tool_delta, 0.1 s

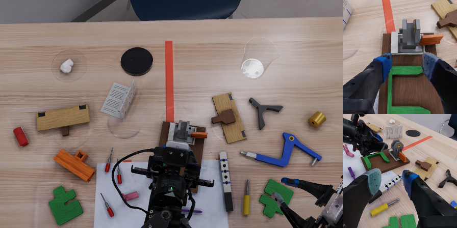R 201 658 89, -77 19 61, 62 -2 78, 26. L 13 743 185, 13 54 83, 99 3 -17, 36. Camera 814, 0 94 33, 100 0 0

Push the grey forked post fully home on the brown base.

R501503495502500498499 L516506503500505497501
